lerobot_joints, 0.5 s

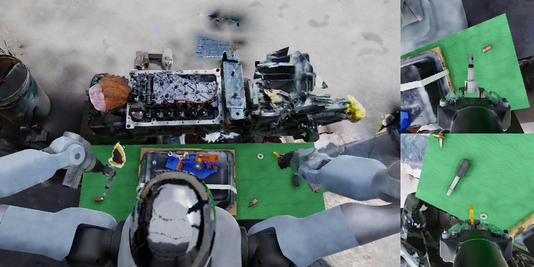R joints -90 -37 12 123 -86 3 -7, 376 -347 564, 42 14 -90, -54 83 -12, 8. L joints 68 25 -7 -130 60 -37 13, 259 302 585, 7 -19 -98, 25 95 -17, 30. Camera -28 -38 1726, 38 1 -92, 6 -100 1
{"right_j1.pos": -90.2, "right_j2.pos": -37.2, "right_j3.pos": 12.0, "right_j4.pos": 123.2, "right_j5.pos": -85.7, "right_j6.pos": 3.4, "right_j7.pos": -6.7, "right_grip.pos": 8, "left_j1.pos": 68.4, "left_j2.pos": 25.3, "left_j3.pos": -7.2, "left_j4.pos": -130.4, "left_j5.pos": 59.6, "left_j6.pos": -36.9, "left_j7.pos": 12.9, "left_grip.pos": 29}

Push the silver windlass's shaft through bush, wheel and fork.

{"right_j1.pos": -91.2, "right_j2.pos": -42.7, "right_j3.pos": 14.7, "right_j4.pos": 125.8, "right_j5.pos": -89.6, "right_j6.pos": 6.6, "right_j7.pos": -6.1, "right_grip.pos": 0, "left_j1.pos": 68.3, "left_j2.pos": 35.2, "left_j3.pos": -9.5, "left_j4.pos": -133.4, "left_j5.pos": 28.5, "left_j6.pos": -29.6, "left_j7.pos": 18.7, "left_grip.pos": 0}
